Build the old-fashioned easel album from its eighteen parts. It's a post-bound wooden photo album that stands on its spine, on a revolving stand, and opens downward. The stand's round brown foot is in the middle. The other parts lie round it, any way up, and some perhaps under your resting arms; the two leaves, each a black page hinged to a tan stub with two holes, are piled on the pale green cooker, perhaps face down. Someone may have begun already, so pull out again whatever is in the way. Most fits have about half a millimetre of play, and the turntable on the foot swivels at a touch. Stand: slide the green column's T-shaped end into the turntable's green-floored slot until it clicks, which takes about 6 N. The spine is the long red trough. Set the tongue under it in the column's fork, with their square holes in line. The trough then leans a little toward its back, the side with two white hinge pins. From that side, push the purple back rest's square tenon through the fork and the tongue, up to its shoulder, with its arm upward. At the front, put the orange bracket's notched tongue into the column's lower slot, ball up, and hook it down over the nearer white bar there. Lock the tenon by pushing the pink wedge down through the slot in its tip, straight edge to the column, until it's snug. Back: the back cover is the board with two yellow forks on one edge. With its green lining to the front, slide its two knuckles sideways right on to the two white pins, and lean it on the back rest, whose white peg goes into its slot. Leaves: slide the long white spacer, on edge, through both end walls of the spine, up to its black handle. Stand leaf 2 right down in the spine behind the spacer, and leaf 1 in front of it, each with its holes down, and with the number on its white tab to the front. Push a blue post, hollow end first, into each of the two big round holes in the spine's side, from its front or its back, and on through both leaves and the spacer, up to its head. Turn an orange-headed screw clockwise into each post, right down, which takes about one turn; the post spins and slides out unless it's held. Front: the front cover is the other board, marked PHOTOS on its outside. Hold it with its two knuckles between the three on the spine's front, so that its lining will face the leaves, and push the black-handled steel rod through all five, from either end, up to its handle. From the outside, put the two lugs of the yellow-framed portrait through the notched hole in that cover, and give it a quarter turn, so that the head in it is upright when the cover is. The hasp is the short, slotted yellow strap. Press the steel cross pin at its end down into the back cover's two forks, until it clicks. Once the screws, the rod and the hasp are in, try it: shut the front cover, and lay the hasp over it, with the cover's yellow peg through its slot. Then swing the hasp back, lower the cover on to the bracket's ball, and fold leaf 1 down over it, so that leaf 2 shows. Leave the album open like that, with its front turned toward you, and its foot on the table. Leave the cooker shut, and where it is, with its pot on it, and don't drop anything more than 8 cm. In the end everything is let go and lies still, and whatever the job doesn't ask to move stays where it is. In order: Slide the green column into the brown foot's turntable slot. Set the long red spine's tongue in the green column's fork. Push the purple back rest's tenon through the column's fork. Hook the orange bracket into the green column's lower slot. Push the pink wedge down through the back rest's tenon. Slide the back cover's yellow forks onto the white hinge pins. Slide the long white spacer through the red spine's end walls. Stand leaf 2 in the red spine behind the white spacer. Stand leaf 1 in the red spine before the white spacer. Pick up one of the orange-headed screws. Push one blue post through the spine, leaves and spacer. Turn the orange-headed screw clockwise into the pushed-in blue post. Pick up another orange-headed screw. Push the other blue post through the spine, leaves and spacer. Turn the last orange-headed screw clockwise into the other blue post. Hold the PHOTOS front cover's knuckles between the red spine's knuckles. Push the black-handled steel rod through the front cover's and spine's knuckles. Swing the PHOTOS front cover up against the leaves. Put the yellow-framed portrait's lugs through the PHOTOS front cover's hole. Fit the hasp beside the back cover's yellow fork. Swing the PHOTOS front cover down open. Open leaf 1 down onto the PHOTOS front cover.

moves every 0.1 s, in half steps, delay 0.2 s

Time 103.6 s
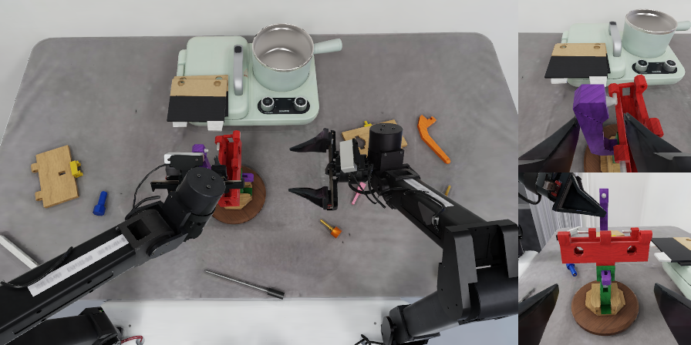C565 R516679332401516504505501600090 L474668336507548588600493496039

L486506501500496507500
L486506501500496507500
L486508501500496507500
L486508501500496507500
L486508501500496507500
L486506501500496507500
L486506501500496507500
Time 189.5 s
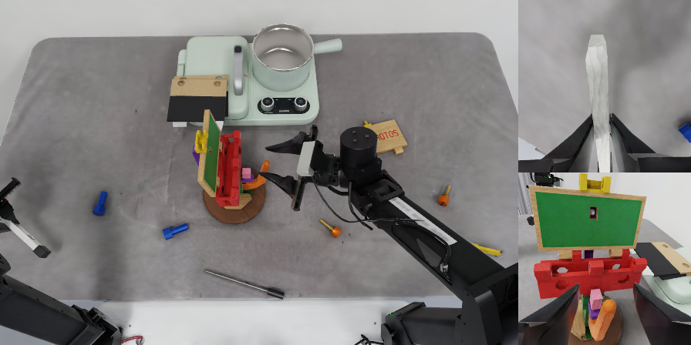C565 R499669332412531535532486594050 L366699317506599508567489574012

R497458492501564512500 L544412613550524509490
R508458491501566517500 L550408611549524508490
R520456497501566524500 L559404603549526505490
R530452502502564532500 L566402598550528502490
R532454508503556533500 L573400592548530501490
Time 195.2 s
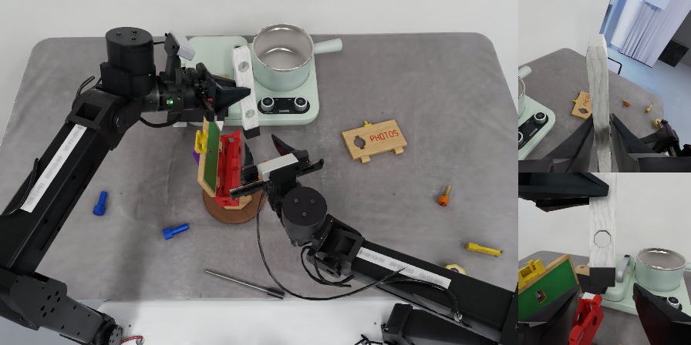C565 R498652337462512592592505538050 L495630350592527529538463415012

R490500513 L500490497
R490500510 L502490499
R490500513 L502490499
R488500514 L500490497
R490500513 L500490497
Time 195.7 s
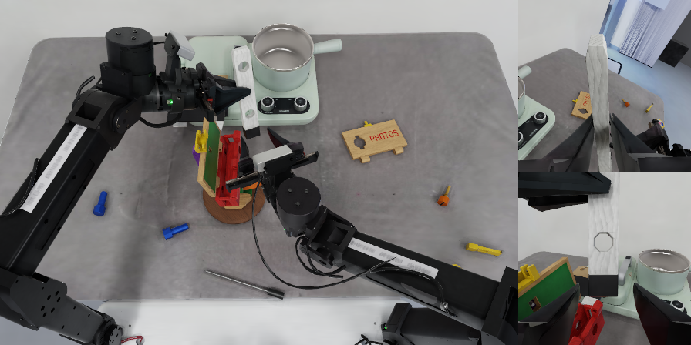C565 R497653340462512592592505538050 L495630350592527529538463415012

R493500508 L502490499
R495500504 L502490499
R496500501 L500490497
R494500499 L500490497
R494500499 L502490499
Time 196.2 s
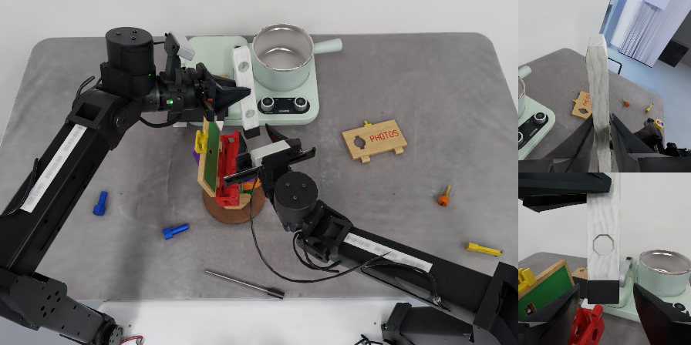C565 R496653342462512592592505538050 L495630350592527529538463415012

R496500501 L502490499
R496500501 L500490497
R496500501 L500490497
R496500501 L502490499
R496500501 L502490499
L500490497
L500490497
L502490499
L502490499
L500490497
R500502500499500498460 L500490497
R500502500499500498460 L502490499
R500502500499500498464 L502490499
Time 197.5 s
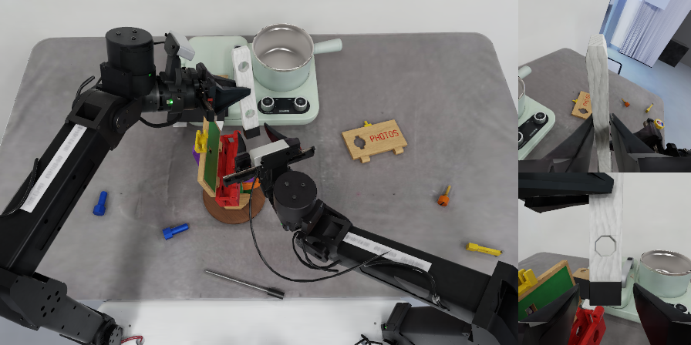C565 R495653342461512591592505539036 L495630350592527529538463415012

R500502500500500500473 L500490497
R501502502500500500473 L500490497
R501502502500500500473 L502490499
L502490499
L500490497
L500490497
L500490497
L500490497
L502490496
L500490497
L502492499
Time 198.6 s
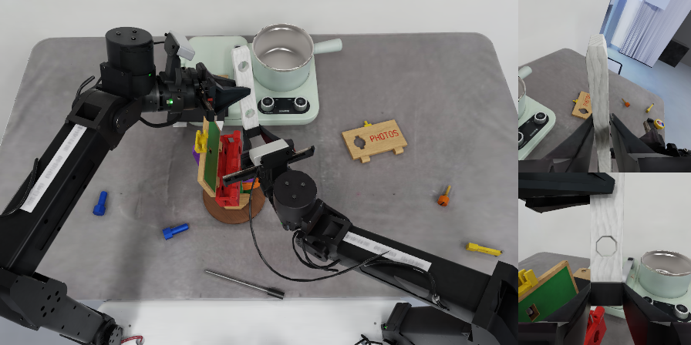C565 R495653342461512591592505539028 L495630350592527529538463415012

L503494498
L502492496
L500492497
L502492499
L502494499
L500492497
L500492497
L502492499
L502496499502502499521
L500498497500500500521
L502498499500500500515
R500492500 L500500500
R500492500
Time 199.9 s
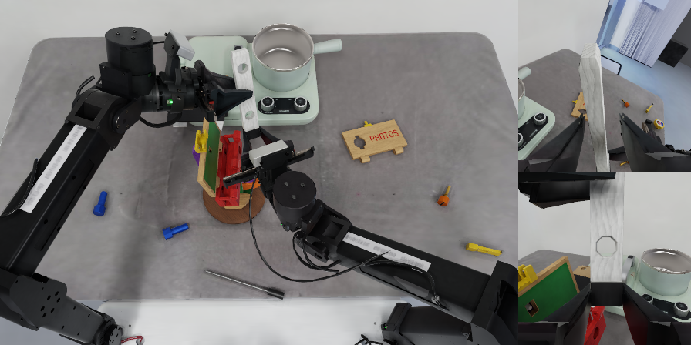C565 R495654342460513591592504539028 L495630350592526529537463415031

R501492502
R501492502
R500492500
R500492500
R501492502
R501492502
R501492502
R500492500
R500492500
R501492502
R501492502 L478490494500500500540
R500492500 L457480487500500500540
R500494500 L432478474505502506540
R500492500 L421484463509506511525
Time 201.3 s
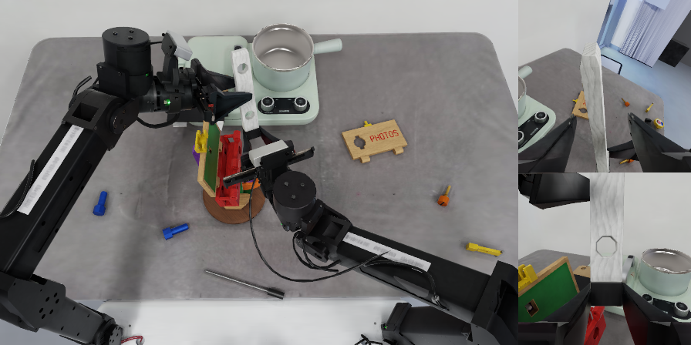C565 R495654342460513591592504539028 L490628348591527530539464415072

R501492502 L417526448515512526513
R501492502 L419566441519516538500
R498492474499496508490 L428592432517520542500
R496492445494492515490 L434600430515522539500
R489486407485482529490 L451600424514524532500
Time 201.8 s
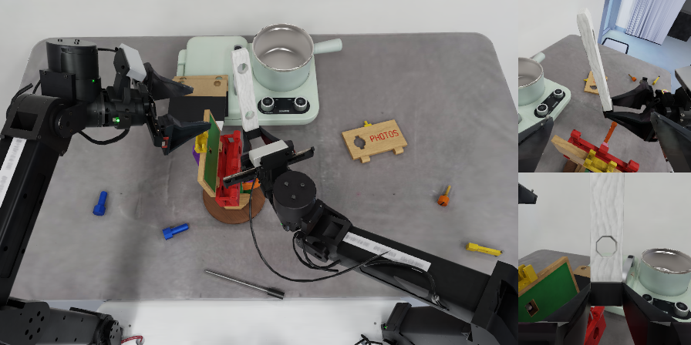C565 R495654340460513591592506540028 L473635337586542527538481409091

R487484384476478541490 L463600420514528527500
R482482372463472551490 L484594427511528521500
R483486369456468554490 L496590432509526518500
R484498374449466555490 L509574445507520512500
R482508378443464554490 L514558456507518510500
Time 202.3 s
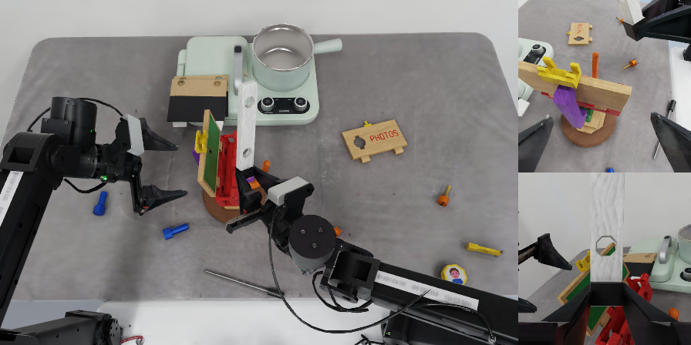C565 R492648312438513577574544552028 L466659319579559515522495402091

R478520386438464548490 L512542470506512505500
R473528390436464544490 L510534477505508504500
R466554397434464538490 L507516490
R460572402431464535490 L505504496
R465584421439470529490
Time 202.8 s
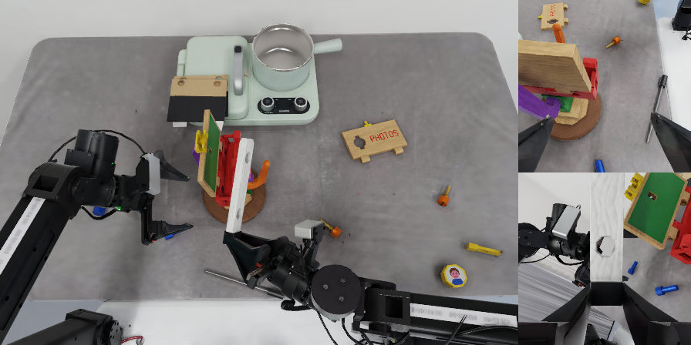C565 R486654285414516548535587534028 L468669311577563510513500401091

R470588438450476523490
R482576461465486517490
R492560473477490515490
R501538484485494514490
R505526491491494512490
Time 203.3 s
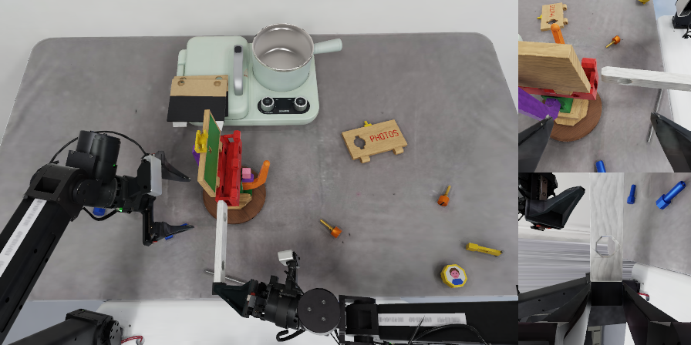C565 R481678271405519526521598503028 L468669311577563510513501401091

R503504498497498510490
R500494500499500506490
R498490501
R500494500
R500494500
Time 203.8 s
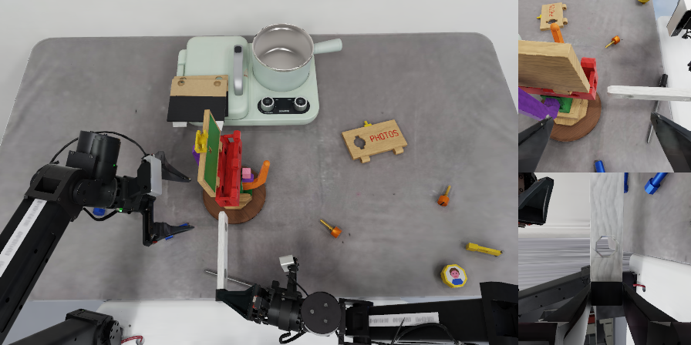C565 R482682270404517523517599498028 L468669311577563510513501401091

R498494501
R498494501
R500494500
R500494500
R498494501
R498494501
R500494500
R500492500
R498492501
R498494501
R498496501
R500496500
R500494500
R500494500
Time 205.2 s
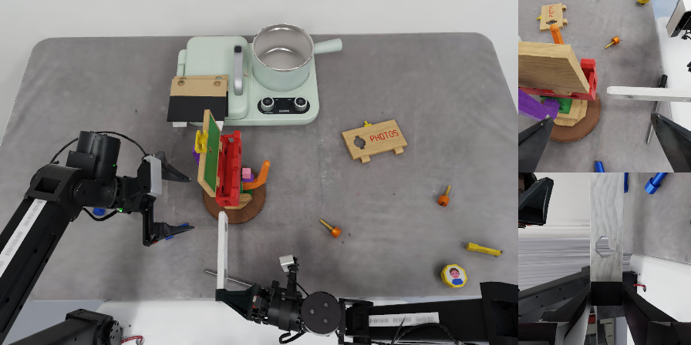C565 R482682270404517523517599498028 L468669311577562510513500401091

R500494500
R500496500
R500496507503502500490
R500496513503504500490
R499496516504504499490
R499496516504506499490
R499496516504506499490
R499496516504506499490
R499496511
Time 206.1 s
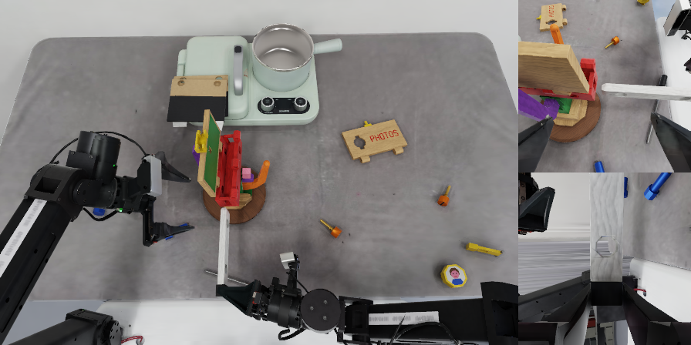C565 R482682273405517526517598498028 L468669311577562510513500401091

R499496506
R501496504
R501496504
R501496504
R501496504
R500494503
R500494503
R501496504
R500494503
R500494503
R500496503
R500494503
R501494504
R501494504
R500494503
R500496503
R500494503
R500494503
R500496503
R500494503
R501494504
R501494504
R500494503
R500496503
R500496503
R500494503
R500494503
R500492503507500500490
R498488504510502500490
R498488504508502501490
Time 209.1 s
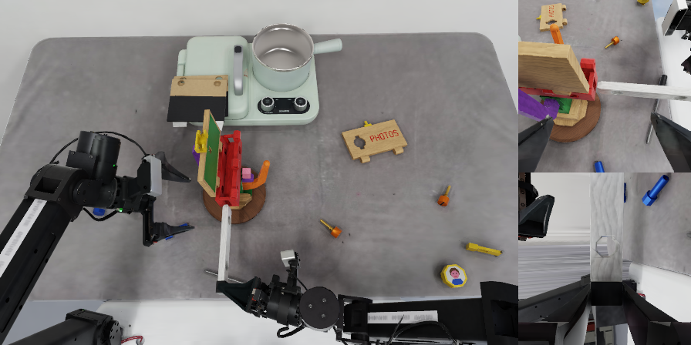C565 R482682274405518527518598498028 L468669311577562510513500401091

R501492504
R500494503
R500494503
R500494503
R500494503
R500494503
R501494502
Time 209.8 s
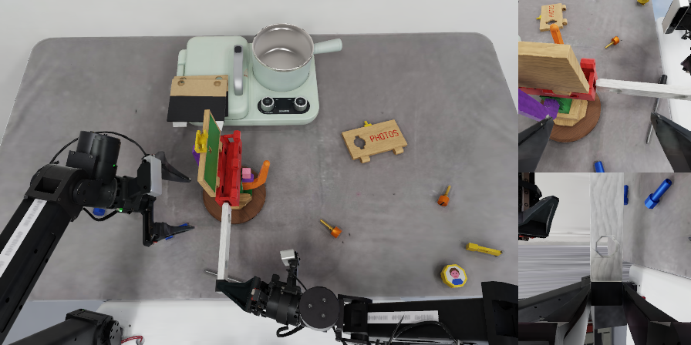C565 R482681274406517528518598501028 L468669311577562510513500401091

hold
hold
hold
hold
hold
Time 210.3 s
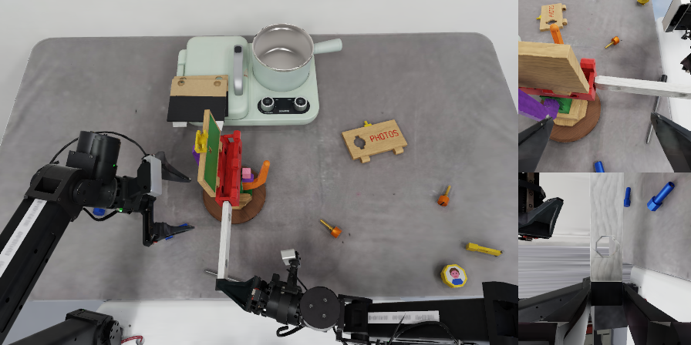C565 R482680275406516529517598502028 L468669311577562510513500401091

hold
hold
R500504500497500500490
R500506497494498499490
R500506497
R500504497
hold
hold
R500502500
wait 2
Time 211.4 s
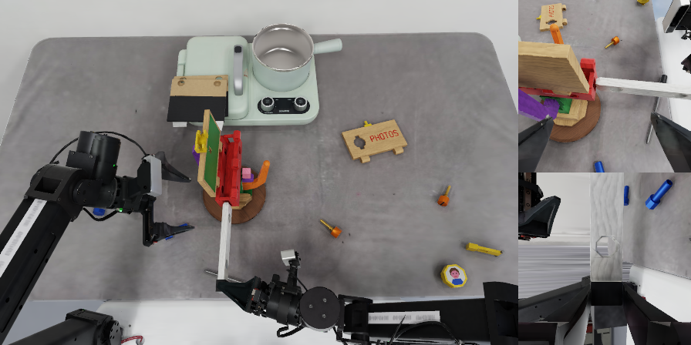C565 R482681274406517528518598500028 L468669311577562510513500401091

hold
hold
hold
R500502503500500500506
R500502507
R500498510
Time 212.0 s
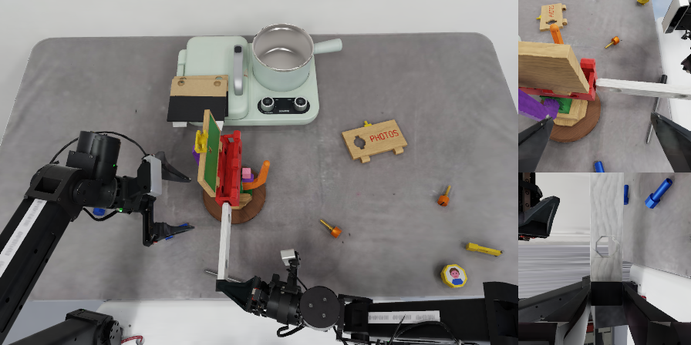C565 R482681275406517528518598500028 L468669311577562510513500401091

R500498510
R500498510
R500498513
R502498516
R502498519
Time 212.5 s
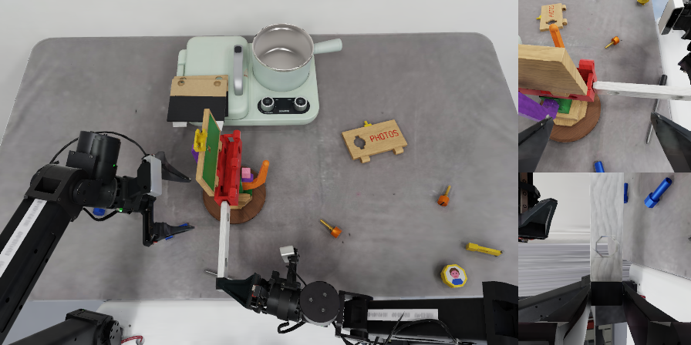C565 R482681275405517525518598499028 L468669311577562510513500401091

R502498519502508499500
R502498519502508499500
R503500518502510499500
R503500518502510499500
R503500518502510499500
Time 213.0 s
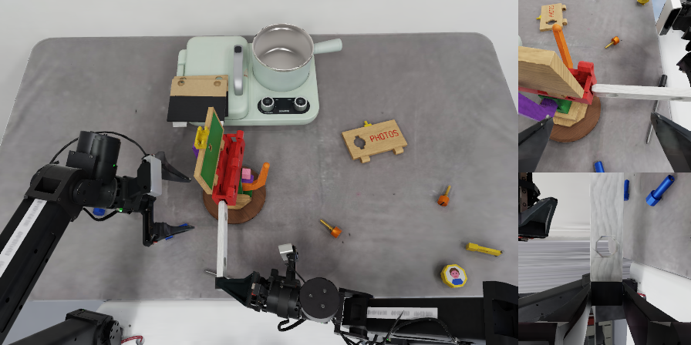C565 R482681276404517524517598499028 L468669311577562510513500401091

R503500518502510499500
R503500518502510499500
R503500518502510499500
R505500516502508499500
R505500516503508500500
R504500515503508500500
R504500515503508500500
R505500516502508499500
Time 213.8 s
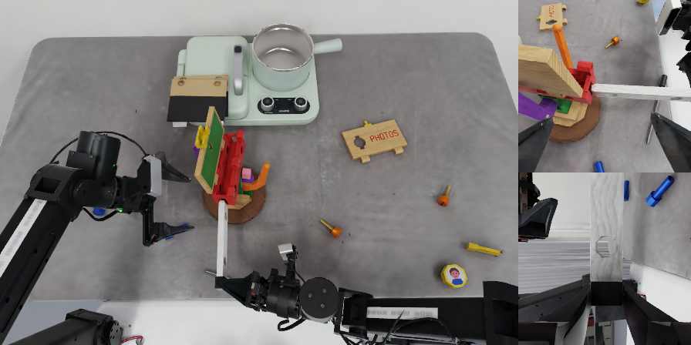C565 R481681276404517524518598500028 L468669311577562510513500401091

R505500516502508499500
R503502500502504499490 L501508514512502493500
R502502486502498499490 L501516527526502485500
R489498489500508500490 L499520541549504478500
R474492490498514501490 L498518547563506474500
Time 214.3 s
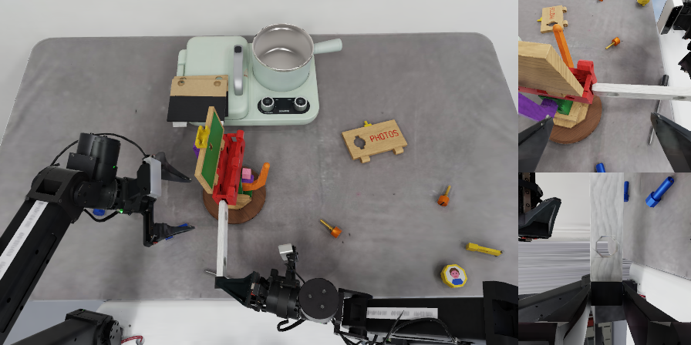C565 R482681276405518526518598500028 L468672312580559513512505401091

R468488494497516502490 L494512535572508475500
R468484494495516504490 L490508523576508477500
R480488490497508502490 L488502504577510481500
R491494489 L485500491576510484500
R496502488498494501490 L487498480568508490500
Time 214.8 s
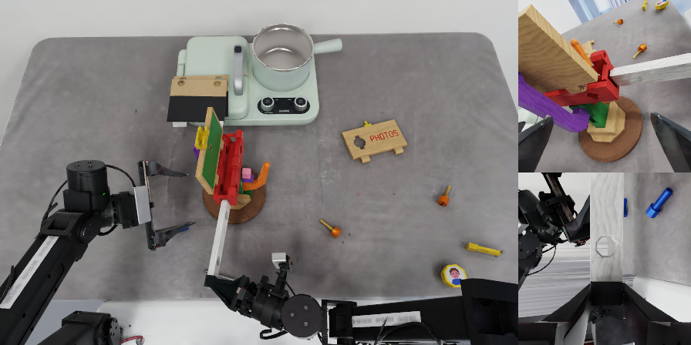C565 R476679276410518540518598496028 L466678316590531532513550415091

R496502488498494501490 L488496474559508495500
R496500488498492501490 L490496477546506497500
R496500488498492501490 L493498480534504499500
R496502485498492501490 L495496491520500500500
R496500485498492501490 L497496500510498500500
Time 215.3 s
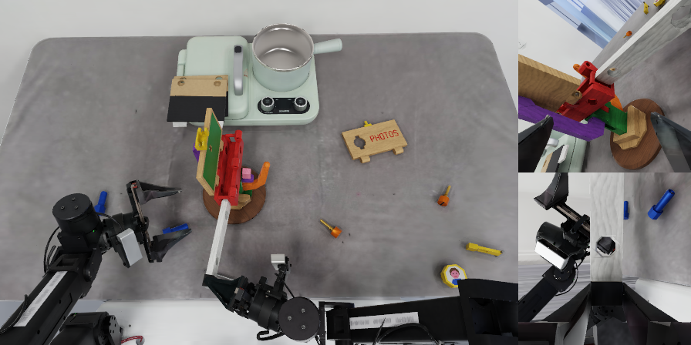C565 R476680277410518541518598496028 L463680309593511534512581442091

R496500485498492501490 L498498504
R496500488498492501490 L498498504
R496502488498492501490 L498500504
R496502485498492501490
R496500485498492501490 L498500504
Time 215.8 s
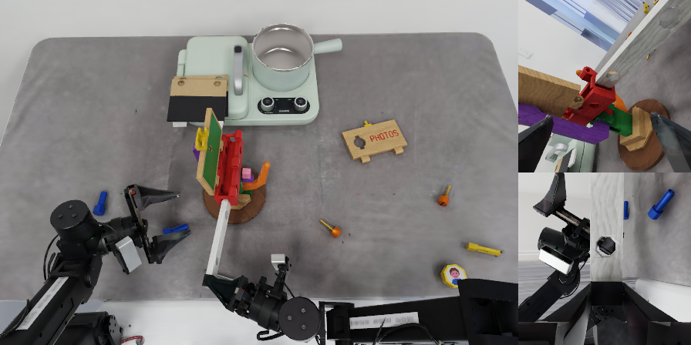C565 R476680277410518541518598496028 L463679309593510534512583445091

R496500485498492501490
R496502485498492501490
R497502487498492501490 L498500504
R497502487498492501490
R496500485498492501490
R496502485497492500490
R496502485499492498490
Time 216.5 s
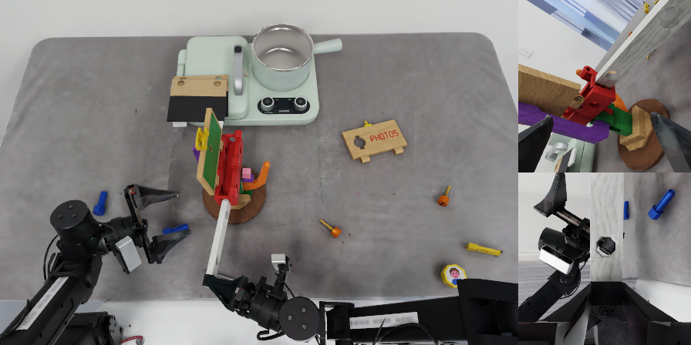C565 R476680277410517541517598496028 L463680309593510535512582445091

R495502486500492500490
R495500486498492501490
R495498486498492501490
R495498486498492501490
R496500485498492501490
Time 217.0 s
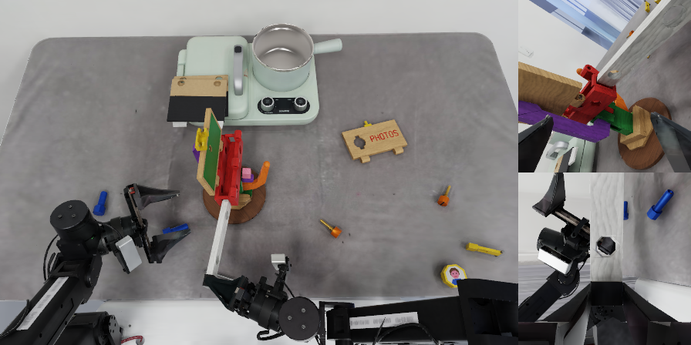C565 R476680277411518541518598496028 L463679309593510535512582445091

R501500484498490501490
R505500486498488501490
R506502485498486501490
R509504485500486500490
R509506485500486500490
R509506485500484500490
R509506485501484502490
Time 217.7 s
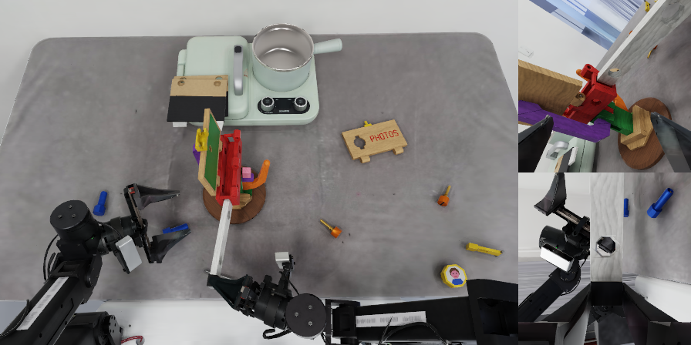C565 R479680277409517537517598496028 L463679309593510535512582445091

R509504483501484502490
R505502484500488500490
R501500484500490500490
R498502484500490500490
R496502485500490500490
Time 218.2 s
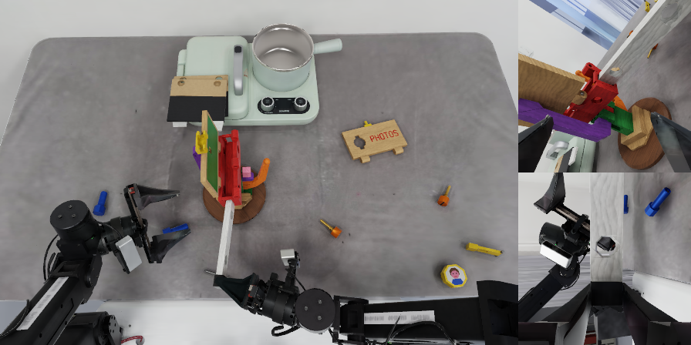C565 R481680277408517534517599497028 L463679309593510535512582445091

R496500485500490500490
R495500484500490500490
R497502482500492500490
R497500482500492500490
R496500485500492500490
R496502485500492500490
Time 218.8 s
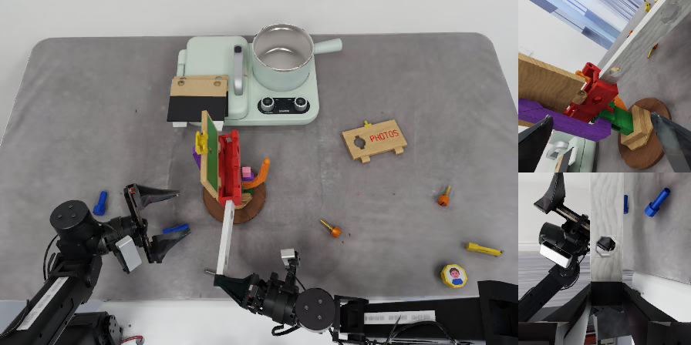C565 R481680277408517534517598497028 L463679309593510535512582445091

R496500485498490501490
R496500485498490501490
R495500484498490501490
R495500484498490501490
R495500484498490501490
R492502483501490502490
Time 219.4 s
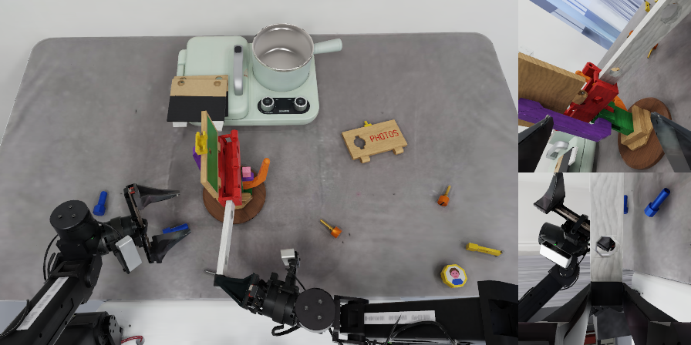C565 R481680277408517534517598497028 L463679309593510535512582445091

R489504483502490503490
R486504485502490503490
R487502487501490502490
R489500489500490500490
R491500492498490501490
R492502493500490500490
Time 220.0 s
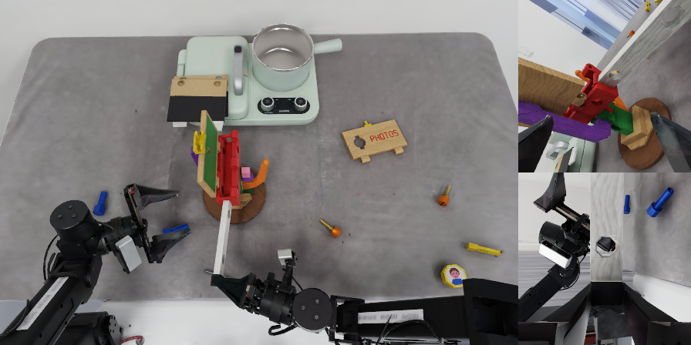C565 R479681277407515534516599499028 L463679309593510536512582445091

R494500492498488501490
R494500489498490501490
R495502484498490501490
R494500482498490501490
R495500484498490501490
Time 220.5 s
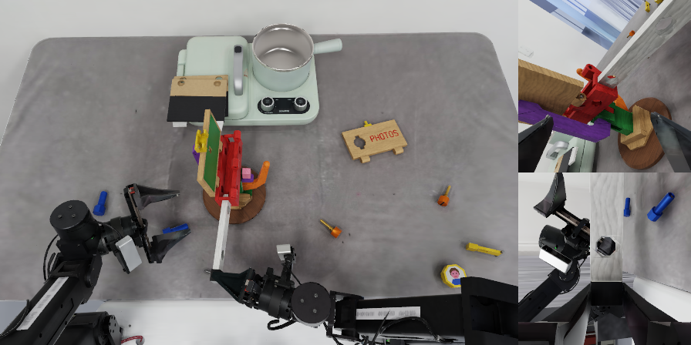C565 R479681279407515534516599499028 L463679309593510536512582445091

R495500484498490501490
R495500481498490501490
R495500481498490501490
R495500484498490501490
R495500484498490501490
R495500481498490501490
R495500481498490501490
R495500484498490501490
R495500484498490501490
R495500481498490501490
R500500497498486501506 L503478513494500499500
R509500515500484500500 L504456528489498499500
R510502525500484500500 L510426540476492498500
R509506531500486500500 L516410543464490500500
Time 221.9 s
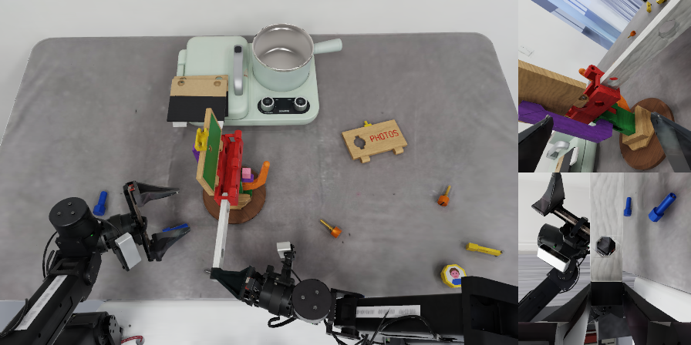C565 R480680282406514532515599499028 L463675312593510536513581443091

R503504530500486500500 L523404540447482500500
R501502534499490498500 L527408532434478500500
R503502550 L529428518423470501500
R504506558 L528446506420466504500
R507508565500506497500 L524474495419460507500
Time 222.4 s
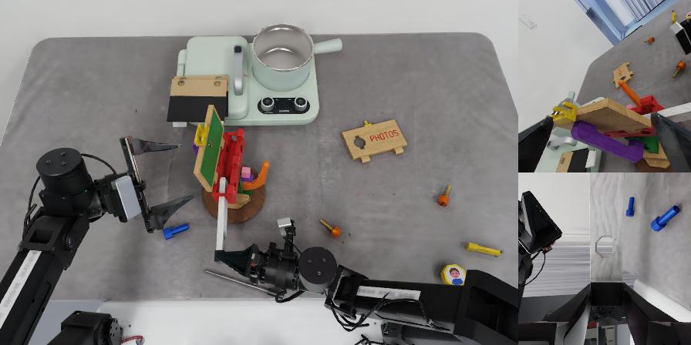C565 R481680290404514523514599501028 L470649322587525542522556420091

R508508567500506497500 L520492490423456511500
R509506564499508498500 L515514486427450516500
R508504562499506498500 L511526484432446520500
R508504557500506500500 L505546484443444524500
R506504551500506500500 L502558486452442527500
